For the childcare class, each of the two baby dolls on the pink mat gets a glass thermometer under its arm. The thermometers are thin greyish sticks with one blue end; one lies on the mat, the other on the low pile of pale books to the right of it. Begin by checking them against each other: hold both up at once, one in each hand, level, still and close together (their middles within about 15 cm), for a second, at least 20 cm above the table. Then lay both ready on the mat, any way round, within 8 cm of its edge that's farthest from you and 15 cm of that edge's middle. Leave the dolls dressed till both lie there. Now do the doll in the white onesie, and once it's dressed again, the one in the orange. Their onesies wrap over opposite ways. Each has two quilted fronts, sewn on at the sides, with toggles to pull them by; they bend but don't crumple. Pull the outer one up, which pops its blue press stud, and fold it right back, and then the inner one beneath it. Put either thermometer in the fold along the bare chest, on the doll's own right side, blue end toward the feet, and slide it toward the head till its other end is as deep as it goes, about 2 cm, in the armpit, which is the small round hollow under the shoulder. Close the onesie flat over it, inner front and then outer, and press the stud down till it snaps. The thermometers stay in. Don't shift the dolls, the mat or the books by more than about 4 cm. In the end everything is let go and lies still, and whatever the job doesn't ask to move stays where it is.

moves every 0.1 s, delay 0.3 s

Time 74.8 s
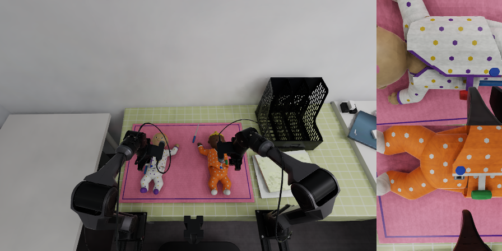C558 R548708331490599501499499600037 L453710332500600504486504401014

L507495491
L505495492
L503496494
L502496496
L501496497
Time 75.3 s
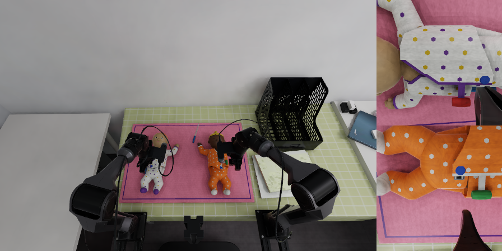C558 R548708331490599501499499600037 L456710330500600504486504401000

L501496497
L501496497
L501497497
L500498499
hold
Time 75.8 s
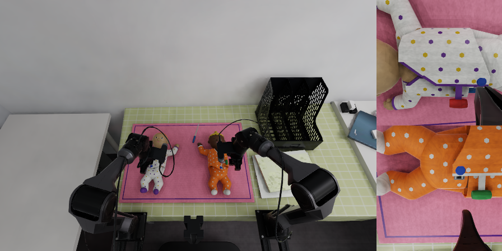C558 R548708331490599501499499600037 L456709329500600504486504401000

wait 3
L500505500
L499511499
L499516499499500500500
L499518500
L500518502
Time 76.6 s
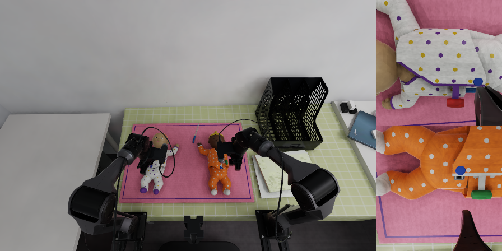C558 R548708331490599501499499600037 L456709328500600503487503401000

L500518502
L500517502
L500516502
L500512502
L500509502
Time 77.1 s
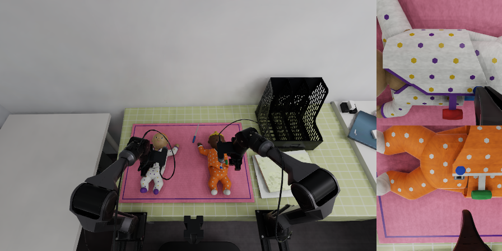C558 R548708331490599501499499600037 L456714327500600503487503401000

L500507502
L500507502
L500500502
L500494501
L500482501500501500509
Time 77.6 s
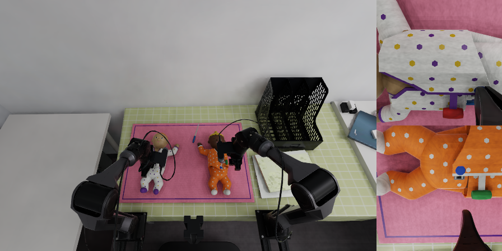C558 R548708331490599501499499600037 L456716327500600503487503401000

L500471501500501500509
L500469501500500500519
L499472500500500500515
L499481500500500500507
L499488499
L499492500
L499493500
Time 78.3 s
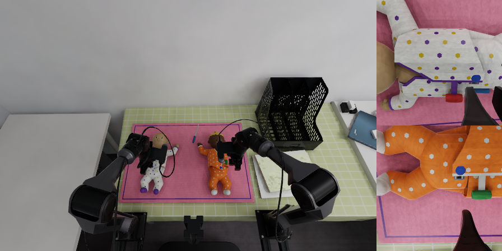C558 R548708331490599501499499600037 L456709328500600503487503401021

L499493500
L499493501
L499495501
L499497500
hold
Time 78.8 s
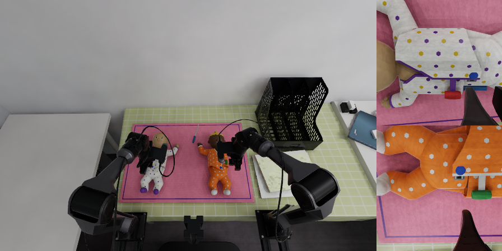C558 R548708331490599501499499600037 L456707328500600502487502401021

hold
hold
hold
L500505501500500500494
L501511501500500500494
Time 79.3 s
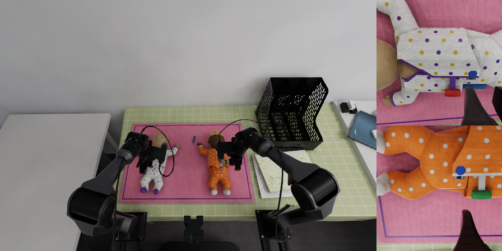C558 R548708331490599501499499600037 L456706328500600503486503401021

L501519501501500500490
L501527500500500500492
L501527500500500500494
L501523500499500500495
L501520500
L501519499
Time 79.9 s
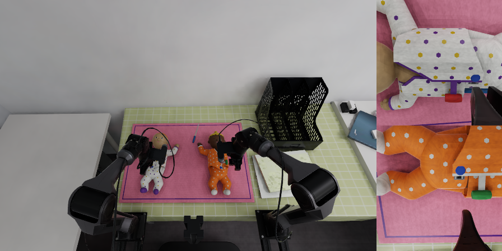C558 R548708331490599501499499600037 L456710328500600504486504401006

L501518499
L500517499
L501513499
L501510498
L501510498
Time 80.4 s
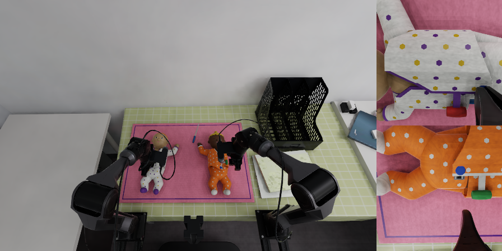C558 R548708331490599501499499600037 L456716328500600504487504401000

L501510498
L501504498
L501497498
L500484498499500500509
L501471498499500500509
L501468499500500500520
L501473498500500500515
L500484498500500500507
L500491498
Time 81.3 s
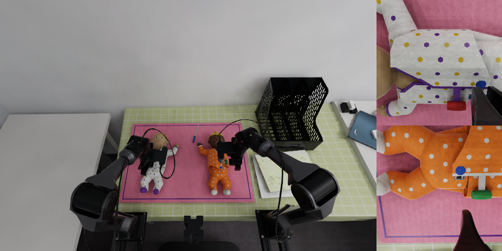C558 R548708331490599501499499600037 L456712328500600504486504401011

L500495499
L500496499
L500496500
L500496500
L500497500
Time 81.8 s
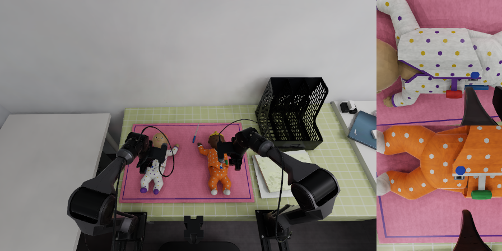C558 R548708331490599501499499600037 L456707328500600504486504401021

hold
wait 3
L500506500499500500494
L501512500499500500494
L501520499499500500490
L501527498499499500491
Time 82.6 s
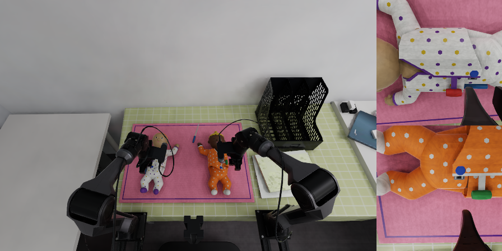C558 R548708331490599501499499600037 L456706328500600504486504401020

L501527499499499500493
L501524500499500500495
L501521500
L501520499
L501519498
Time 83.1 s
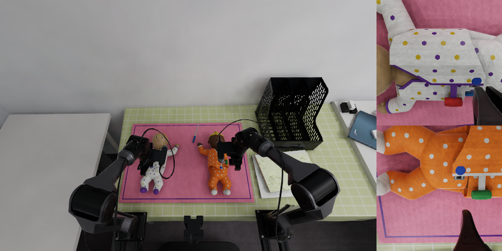C558 R548708331490599501499499600037 L456712328500600503486503401002

L501518498
L501514499
L501512499
L501512498
L502512498
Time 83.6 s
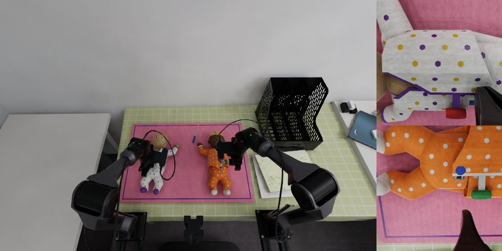C558 R548708331490599501499499600037 L456716328500600504486503401000

L501505498
L501498498
L501485498499500500509
L502471499499500500509
L502470499499500500520
L501476498499500500515
L500488497499500500507
L500495498
hold
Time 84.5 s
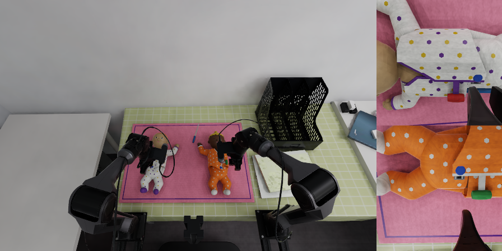C558 R548708331490599501499499600037 L456708328500600504486504401018

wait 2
R499500500501499501500 L496500500
L492500500
L487499500500500500515
L484500499500500500515
L485501498499500500507
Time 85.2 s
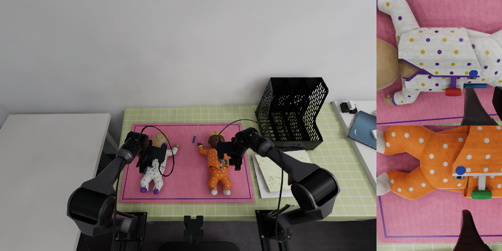C558 R548708331490599501499499600037 L456706328500600503486503401021

L487502497
L489502496
L492502496
L492502496499500500505
L492503496499500500505
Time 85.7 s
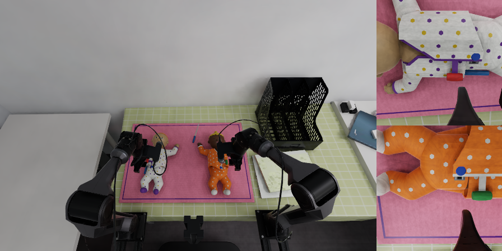C558 R548709331489599502498498600037 L450705329500600504487504401035

L491503496
L494503497
L497503497
L499503497
L499503497
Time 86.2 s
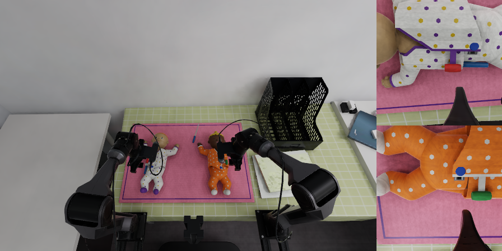C558 R548708331489599502498498600037 L447705328500600504487504401040

L499503497
L499503497
L500502498
hold
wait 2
R498504501
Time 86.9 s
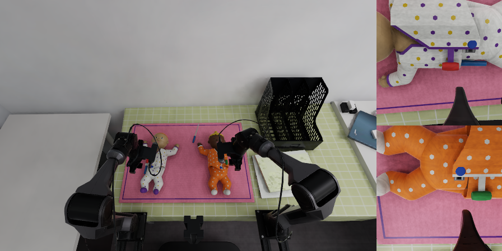C558 R548708331489599502498498600037 L446705328499600503486503401040

R495509502
R493516502
R491522501
R493523500
R495521499
R497514499
R497509499
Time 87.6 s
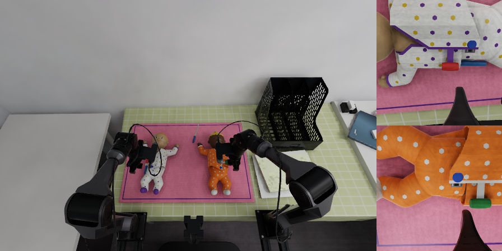C558 R547712333488599503498496600037 L446705328499600503486503401040

R498506498499500499494
R498505498498500499494
R498505498498500499489
R499505498498500498489
R499503498499500499489
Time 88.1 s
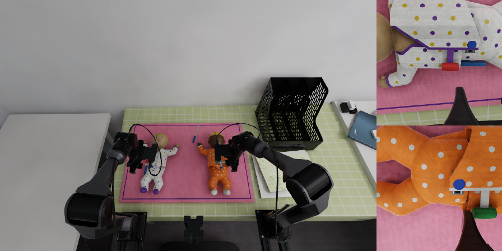C558 R546715333488599504498496600033 L447705328500600503486503401040

R499501500500500499489
R500500500500500499489
R500500499500500499490
R500500500500500500494
R499500500500500500494
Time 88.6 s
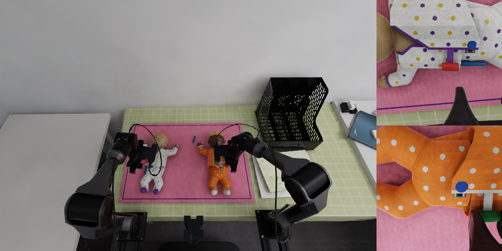C558 R546716332489599503499497600021 L447705328500600503486503401040

R497494500500500500494
R494487500500500500504
R488478501
R485471501
R476465501
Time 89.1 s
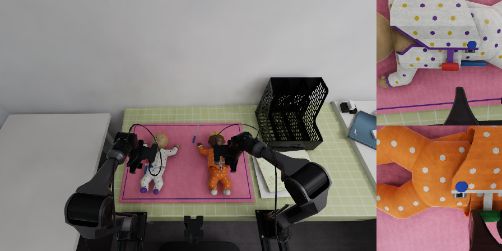C558 R545716332489599503499497600021 L447705328500600503486503401040

R468463501
R463470501
R462481501
R466489501
R466496501
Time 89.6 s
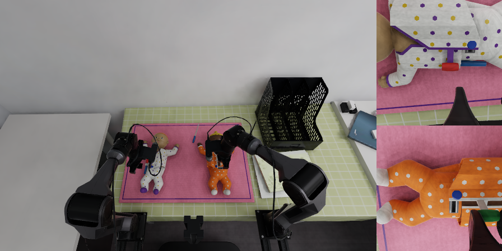C558 R534705332489599502498498600021 L447705328500600503486503401040

R464500502
R466503502
R467509502
R467515502
R470517502
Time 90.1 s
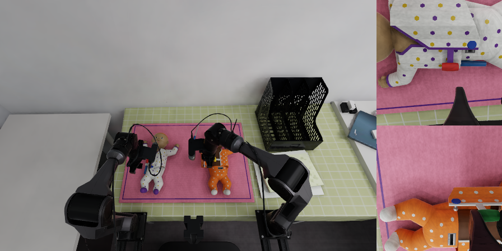C558 R517703332489599502498498600021 L447705328500600503486503401040

R474523502
R476529501
R479528501500500502500
R483531501
R486534501
